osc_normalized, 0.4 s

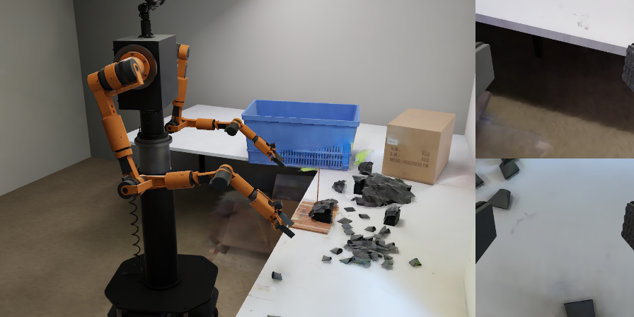R 610 -390 180, 74 2 -67, 2 -100 0, 73. L 561 402 138, 75 2 -66, 3 -100 0, 73. Base. Camera 578 -1861 987, -11 93 -34, 99 11 0

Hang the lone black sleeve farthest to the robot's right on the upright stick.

[0.000, 0.000, 0.000, 0.000, 0.000, 0.000, -1.00, 0.000, 0.000, 0.000, 0.000, 0.000, 0.000, -1.00, 0.129, -0.005, 0.027]
